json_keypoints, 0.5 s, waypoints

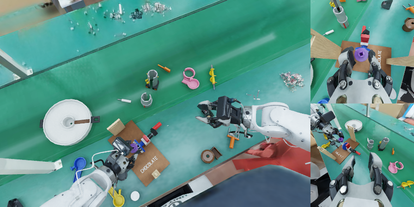R 322 -227 246, 59 74 -33, 78 -62 0, 40. L 325 53 116, 36 -74 -57, -90 -44 0, 40. Camera 216 4 910, 29 -14 -95, -44 -90 0
{"right": {"points": [251.3, -315.2, 286.1, 298.5, -208.0, 246.2, 345.3, -245.3, 246.3]}, "left": {"points": [281.2, 142.1, 183.6, 298.1, 40.1, 115.7, 351.7, 66.6, 115.6]}}

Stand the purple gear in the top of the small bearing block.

{"right": {"points": [251.6, -315.2, 286.0, 298.6, -208.0, 246.0, 345.8, -245.6, 246.1]}, "left": {"points": [279.9, 140.7, 176.3, 314.7, 47.6, 108.3, 332.6, 56.5, 108.3]}}
